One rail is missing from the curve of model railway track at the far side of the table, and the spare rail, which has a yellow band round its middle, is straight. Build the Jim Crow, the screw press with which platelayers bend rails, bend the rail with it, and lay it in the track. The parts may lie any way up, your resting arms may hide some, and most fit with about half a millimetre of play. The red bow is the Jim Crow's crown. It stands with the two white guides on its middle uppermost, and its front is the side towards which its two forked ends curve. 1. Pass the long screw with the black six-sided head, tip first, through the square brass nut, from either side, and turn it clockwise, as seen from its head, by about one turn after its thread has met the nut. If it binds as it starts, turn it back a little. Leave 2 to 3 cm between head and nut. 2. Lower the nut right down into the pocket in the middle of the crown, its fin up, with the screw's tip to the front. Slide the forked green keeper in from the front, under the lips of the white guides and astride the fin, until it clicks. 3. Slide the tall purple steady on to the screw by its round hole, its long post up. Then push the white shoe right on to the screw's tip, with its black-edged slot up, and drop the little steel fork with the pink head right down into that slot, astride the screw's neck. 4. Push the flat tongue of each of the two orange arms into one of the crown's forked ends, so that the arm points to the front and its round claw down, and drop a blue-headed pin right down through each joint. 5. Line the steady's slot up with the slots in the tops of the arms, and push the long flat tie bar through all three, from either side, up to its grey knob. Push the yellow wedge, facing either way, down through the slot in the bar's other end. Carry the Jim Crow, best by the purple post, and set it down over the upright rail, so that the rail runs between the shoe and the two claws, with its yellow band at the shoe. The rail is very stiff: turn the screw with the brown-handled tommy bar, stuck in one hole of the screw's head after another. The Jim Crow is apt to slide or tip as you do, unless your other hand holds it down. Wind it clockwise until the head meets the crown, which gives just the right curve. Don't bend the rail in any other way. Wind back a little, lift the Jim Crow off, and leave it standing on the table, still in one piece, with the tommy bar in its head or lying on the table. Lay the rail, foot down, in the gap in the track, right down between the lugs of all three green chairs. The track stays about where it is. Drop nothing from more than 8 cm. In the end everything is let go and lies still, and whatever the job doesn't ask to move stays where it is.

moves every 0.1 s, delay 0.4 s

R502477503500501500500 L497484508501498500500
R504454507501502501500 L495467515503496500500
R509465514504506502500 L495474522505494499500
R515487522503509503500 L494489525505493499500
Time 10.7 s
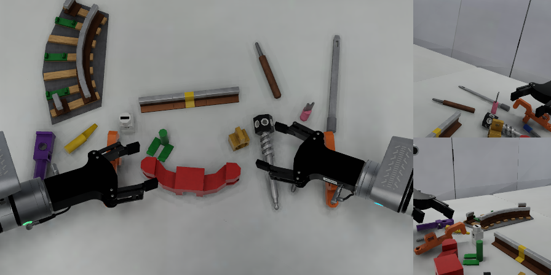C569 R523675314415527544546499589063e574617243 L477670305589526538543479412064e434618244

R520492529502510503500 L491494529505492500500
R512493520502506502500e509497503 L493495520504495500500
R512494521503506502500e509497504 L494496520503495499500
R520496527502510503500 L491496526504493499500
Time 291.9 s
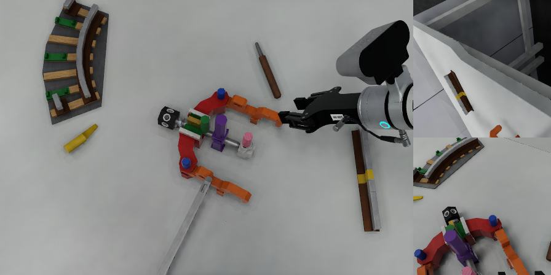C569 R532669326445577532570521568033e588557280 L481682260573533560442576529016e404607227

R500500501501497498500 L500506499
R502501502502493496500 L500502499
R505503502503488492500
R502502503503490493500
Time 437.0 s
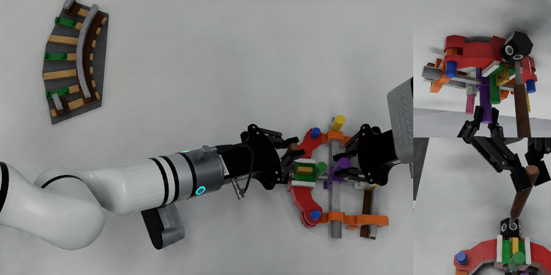C569 R550675305449586500499500600018e607580260 L533659307584543533464499593013e425585279

hold
hold
hold
hold
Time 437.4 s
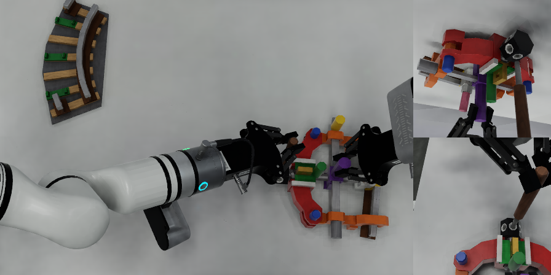C569 R550675305449586500499500600018e607580260 L533659309583543536458505591013e426586279

hold
L500501501
L500502501499499500490
L500503500
L500504500
L500505500
L500506499
L500504499
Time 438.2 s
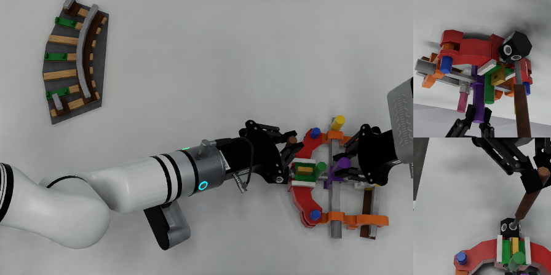C569 R550675305449586500499500600018e607580260 L533660310582543537457505590013e426586278

L500505499
L500506499
L500505499
L501502499
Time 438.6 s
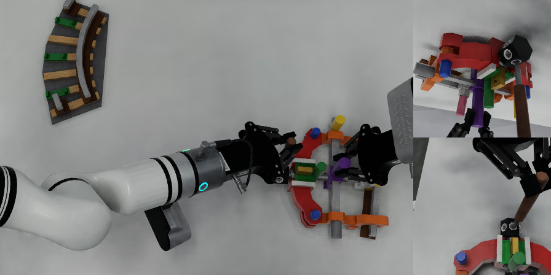C569 R550675305449586500499500600018e607580260 L533662310582543537457505590013e426588278

hold
hold
hold
hold
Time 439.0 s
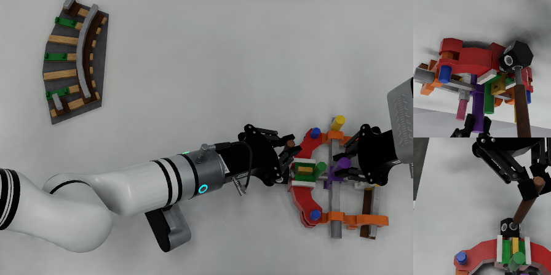C569 R550675305449586500499500600018e607580260 L532663310582543537457505590013e427589277

L500507499
L500514499
L500515496502502500490
L501513495504504500490
L501507491509508499490
L500504487514511499490
L499504486515512501490
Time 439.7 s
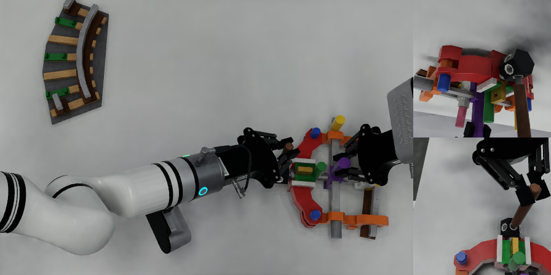C569 R550675305449586500499500600018e607580260 L532667310582543536457505590013e428591276

L499505486514512501490
L498506486515513502490
L499507485515513503490
L499508486515512504490
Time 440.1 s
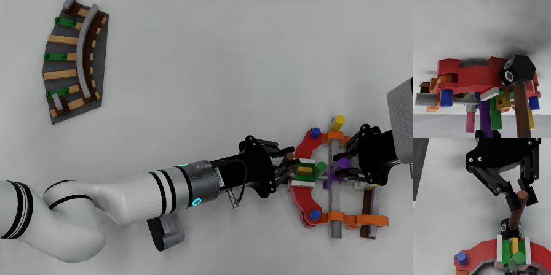C569 R550675305448586500499500600018e607580260 L533668306587536533468492594013e431594275

L498508487515512504490
L498509487515511505490
L498510488515511505490
L498511489515510505490
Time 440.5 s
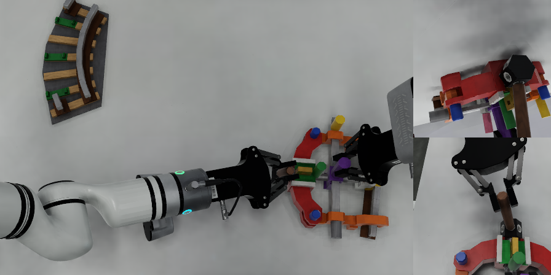C569 R550675305448586500499500600018e607580260 L533669302591532526482474595013e433595274

L498511489516510506490
L498512490515510507490
L497512490515510508490
L497513491515509509490
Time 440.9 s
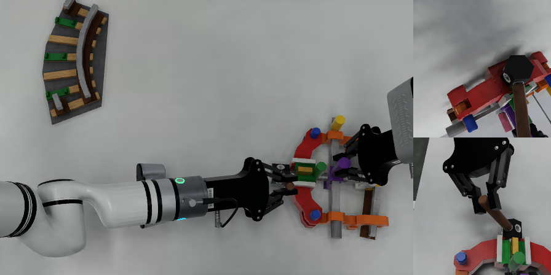C569 R550675305448586500499500600018e607580260 L533671296593531517501450587013e434596274

L497513492515508509490
L497513493515507509490
L497513494515507509490
L496513495514506509490
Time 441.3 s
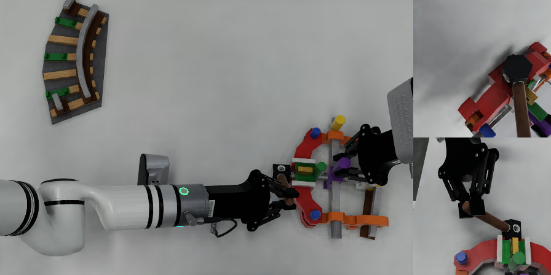C569 R550675305449586500499500600018e607580260 L533674292593536511517433572013e435596275

L496513496514505509490
L496513497513504509490
L496512498511503508490
L495511498509503507490
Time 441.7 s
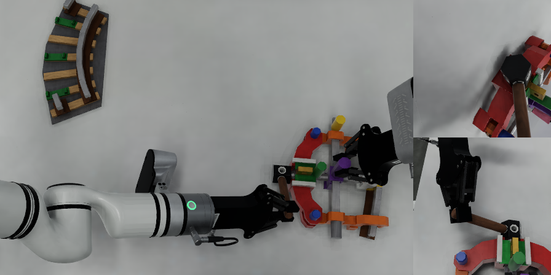C569 R550675305449586500499500600018e607580260 L533679288589544510533421552013e433595275

L495509499504501504490
L495510498504501505490
L495512498507502507490
L494513497507502508490
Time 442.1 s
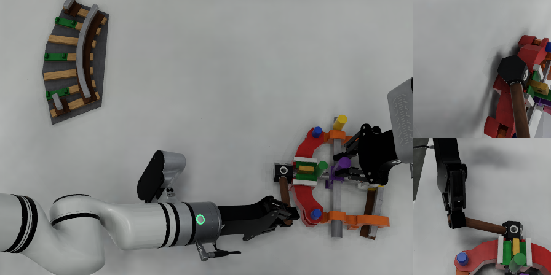C569 R550675305449586500499500600019e607580260 L533681287585551514544417533013e430597273

L494513496505501507490
L493512496501500504490
R498500499 L493512496499500503490
R498500499 L494511497500501504490
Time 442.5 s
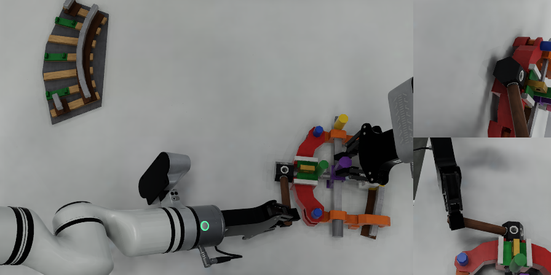C569 R550675305449586500500499600018e608580260 L533682287583553517549416523014e427600269

L494511496500501504490
L493511496499501503490
L493510497499501503490
L493510497500502504490
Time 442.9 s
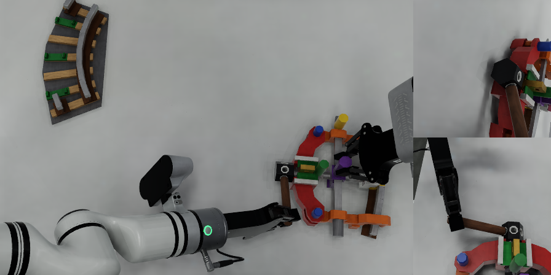C569 R550675305449586500500499600018e608580260 L533683287582554519550416521014e424604263

L493510497500501504490
L493510497500501503490
L493510496499501503490e500499501
L493510497499501503490
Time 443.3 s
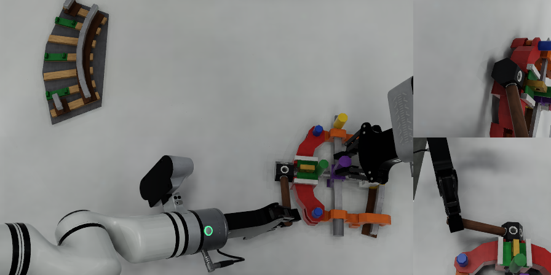C569 R550675305449586501499499600018e607580260 L534683287582554519551416521014e424604263

L493510497500501503490
L493510497500501504490
L493510497500501504490
L493510497499501503490e501498502
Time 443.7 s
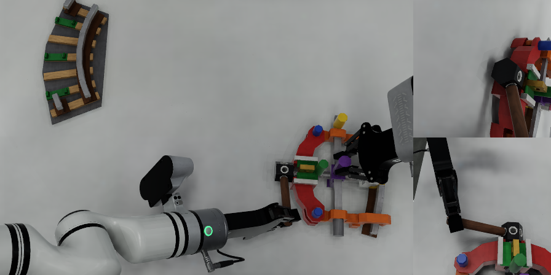C569 R550675305449586501499499600018e607580260 L533683287582554519551416521014e424605263

L493510497499501503490e501497504
L494510497500502503490
L494510497500502503490
L493510497500502504490e498502497
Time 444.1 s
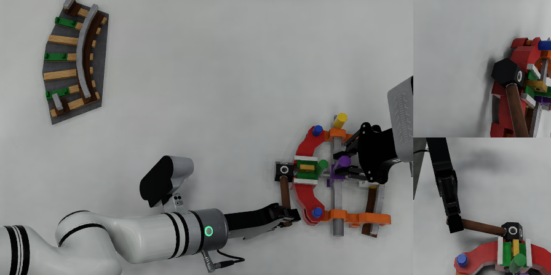C569 R550675305449586501499499600018e607580260 L533683287582554520551416521014e424605262

L493510497500501504490e497503495
L493510497501501504490
L493510497499500503490
L493510497499500503490
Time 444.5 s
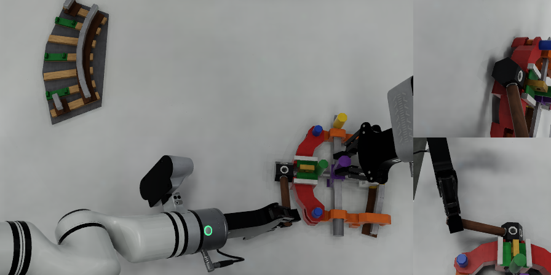C569 R550675305449586501500499600018e607580260 L533683287582554519551416521014e425604264

L493509497499501503490
L493510497499501503490e501498503
L494509497500501503490
L494509497500501503490
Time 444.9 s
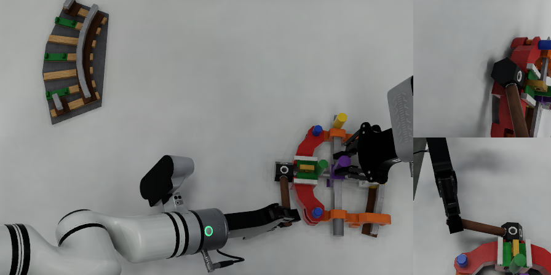C569 R550675305449586501500499600018e607580260 L533683287582555519551416520014e424605262

L493510497499501503490
L493510497499501503490
L494509497500501503490
L494509497500501503490
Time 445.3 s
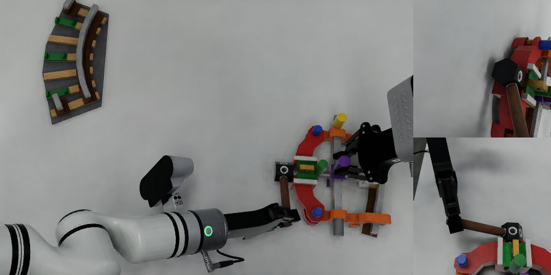C569 R550675305449586501500499600018e607580260 L533683287582554519551416521014e424605262

L493510497500501504490
L493510497500501504490
L493509497499501503490
L493509497499501503490e501498503
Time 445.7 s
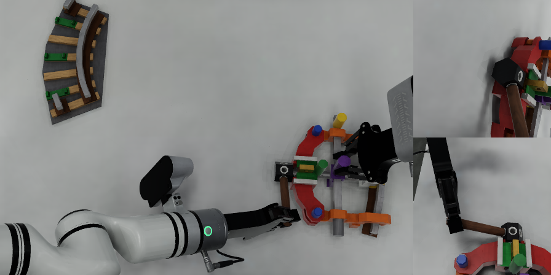C569 R550675305449586501500499600018e607580260 L533683287582554519551416521014e424605263

L494509497500501503490
L494509497500501503490
L494509497500501503490
L494509497500501503490
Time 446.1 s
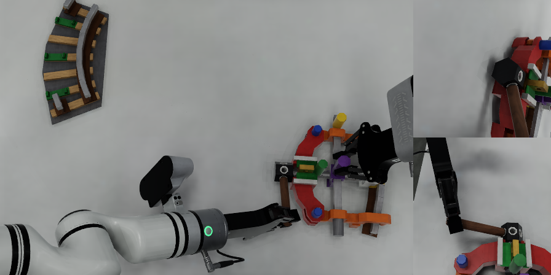C569 R550675305448586501500499600018e607580260 L533683287582555519551416521014e424605262

L494509497500501503490
L494509497499501503490
L494509497499501503490
L494509497500501503490
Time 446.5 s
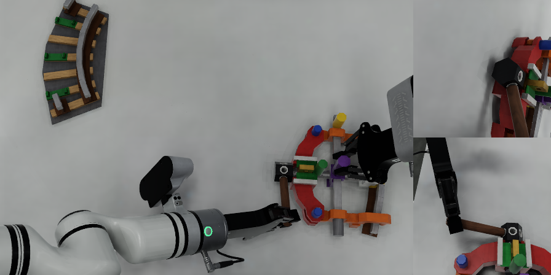C569 R550675305448586501500499600018e607580260 L533683287582554519551416521014e424605262

L493509497500501503490
L493509497500501503490
L494509497500501503490
L494509497500501503490
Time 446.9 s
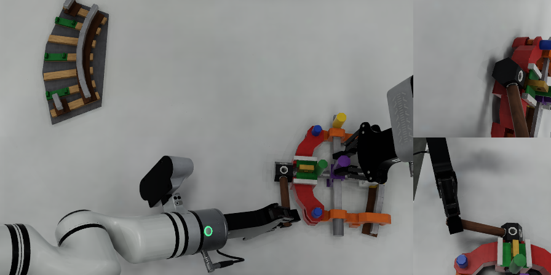C569 R550675305448586501500499600018e607580260 L533683287582554519551416521014e424605262

R501501499 L494509497500502503490
R501501499 L494509497500502504490
R501501499 L494509498500501504490
L494509497499501503490
L494509497e501498503
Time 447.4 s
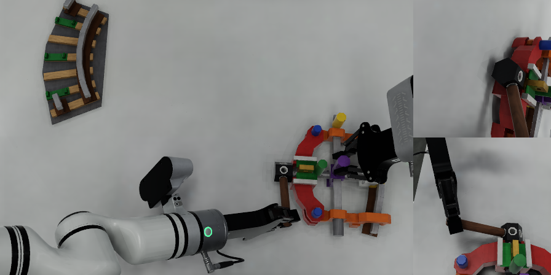C569 R550675305448586501500499600018e607580260 L533683287582554520550416521014e424605262

L494509498500501503490
L493509497501501503490
L493509497500501503490
L494509497500501503490e501498503
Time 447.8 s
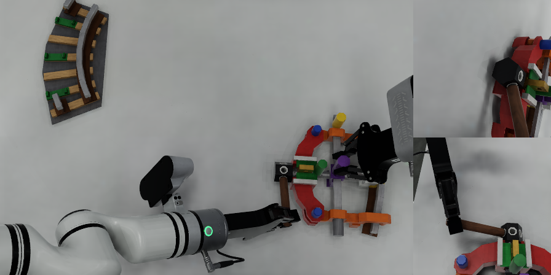C569 R550675305448586501500499600018e607580260 L533683287582555519551417521014e424605262

R501501499 L494509497500501503490
R501501499 L494509497499501503490
R501501499 L494509497499501503490
L494509497499501503490
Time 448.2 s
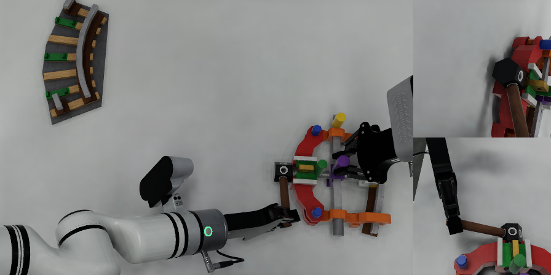C569 R550675305448586501500499600018e607580260 L533683287582554519551416521014e424605262

R501501499 L494509498499501503490
R501501499 L493509498500501503490
L493509497500501503490e498502496
L494509497500501503490
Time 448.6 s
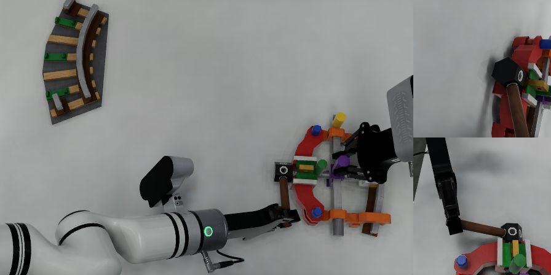C569 R550675305448586501500499600018e607580260 L533683287582555519551417520014e425604263

L496503500493499498490
L497498504487498494490
R502501499 L498492509488499493490
R503501500 L500489510488497492490
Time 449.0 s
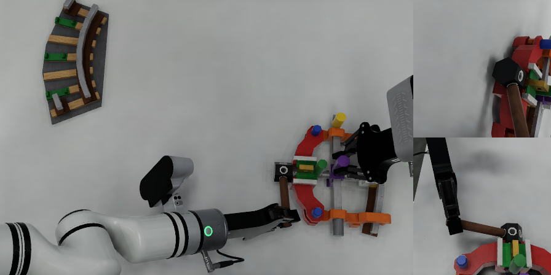C569 R550675305448586501500499600018e607580260 L533683287582555519551417521014e425604263

R502500500 L501488509487495492490
R503500501 L501489510486494492490
R502500501 L501489511485493492490
L502488512485492491490
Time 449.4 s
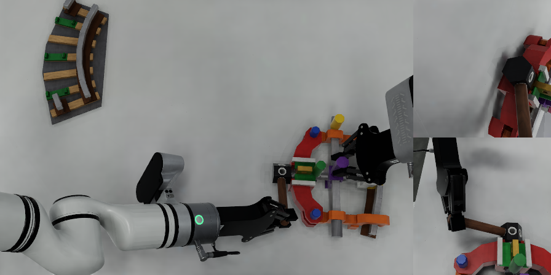C569 R549675305448585500499499600018e607580260 L533683287585550513543418537012e432596273

L502487514485491491490
L502487515485491492490
L500492511485491494490
L500493511485490494490
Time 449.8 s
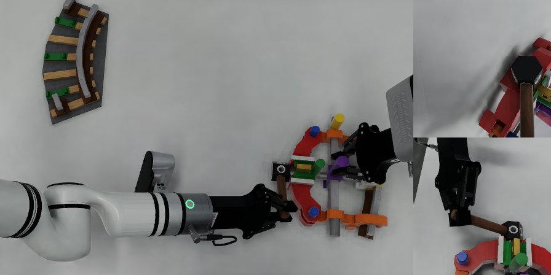C569 R549675305448585500500499600018e607580260 L532679289590542509528426561014e435595275

L499494512485490495490
L499494512485490496490
L500495512485489496490
L499496513485488496490
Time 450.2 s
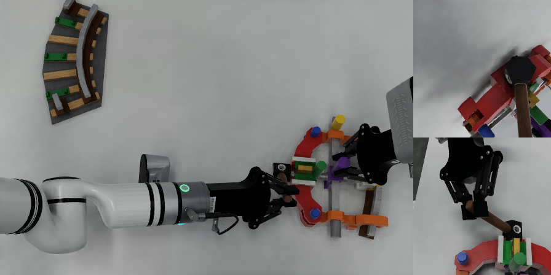C569 R550675305449586500499499600018e607580260 L533674293593535512513438577013e436596275

L499497513484488497490
L499497513484489498490
L498498513485489499490
L498499513485488500490
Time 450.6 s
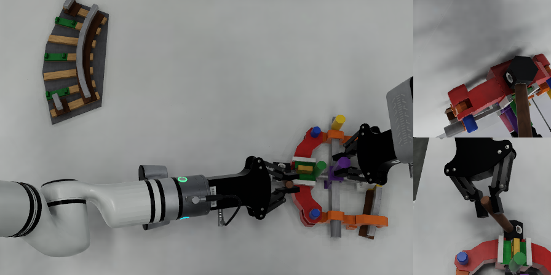C569 R550675305449586500499499600018e607580260 L534671298593531519496456590013e436597274

L498500513484488501490
L498501513484488501490
L498501513485488502490
L498502512485488502490
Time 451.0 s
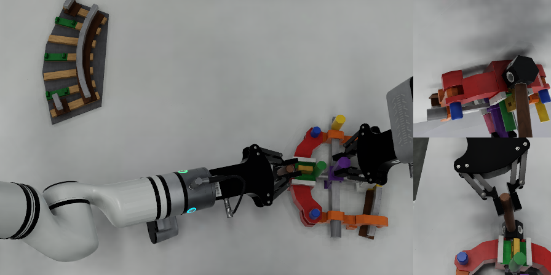C569 R550675305449586500499499600018e607580260 L534669304590533529477481595013e433595275

L498503512484487502490
L498504512484488503490
L498504512484488504490
L499504511484488505490
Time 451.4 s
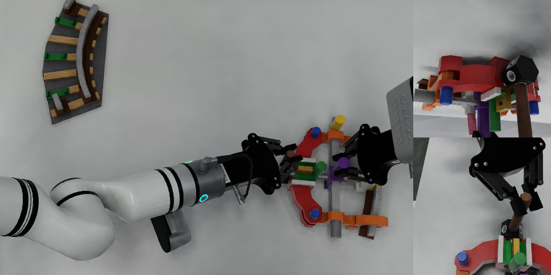C569 R550675305448586500499500600018e607580260 L534669309584541536460502592013e431593276

L500505511484488505490
L501504511486490506490
L501500507492495504490
L501496503497499502490
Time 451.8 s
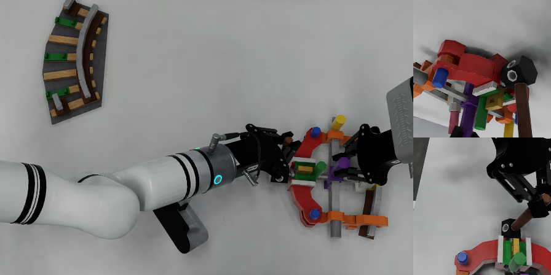C569 R550675305448586500499500600018e607580260 L533670314575553540443519580013e433589279

L500489505
L500483508
L500477513500499500490
L501474515499498501490
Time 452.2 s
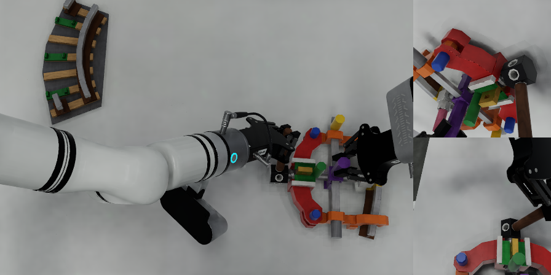C569 R550675305448586500499500600018e607580260 L533672318567564539433528569013e442578285

L501482511e509475505
L501492505
hold
hold
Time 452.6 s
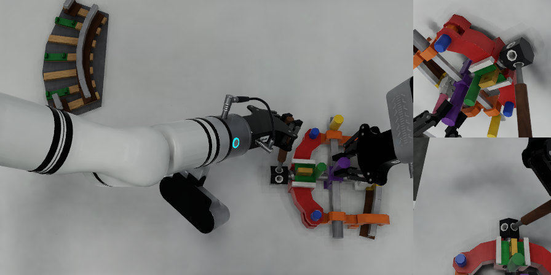C569 R550675305448586500499500600018e607580260 L534666320566565538433529568013e443573286

hold
L497497502503504501490
L493495504506508502490
L488499504508511503490
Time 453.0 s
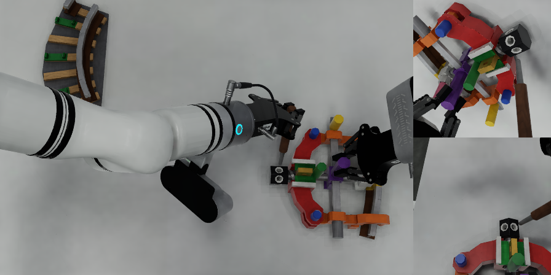C569 R550675305448586500499500600018e607580260 L534662323565566538431529567013e445567288

L486503502510513503490
L484506501511513504490
L484508501511513504490
L485507501512513504490
L483509500512512505490
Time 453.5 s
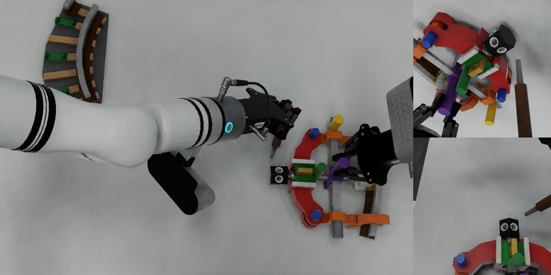C569 R550675305448586500499500600018e607580260 L532661323568564535441519579013e440568287

L484509499511513505490
L484507501511513504490
L482511500511512505490
L483513495510512505490
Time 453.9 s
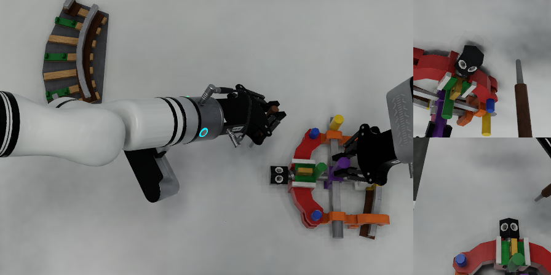C569 R550675305448586500499500600018e607580260 L527663323571562532458501591013e430575284

L486511495511512505490
L486511496511511505490
L487509496511512504490
L487508498511512504490e495516485
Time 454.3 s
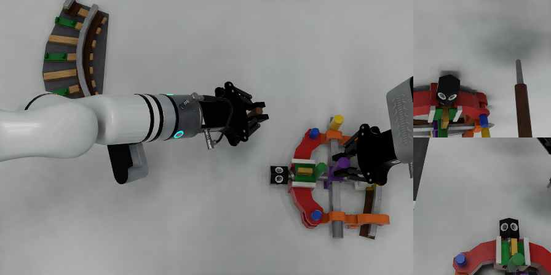C569 R550675305448586500499500600018e607580260 L521665323573561529479480596013e421585277

L487510496509512505490
L488508496510512505490
L488507498511512505490
L488507497511512505490
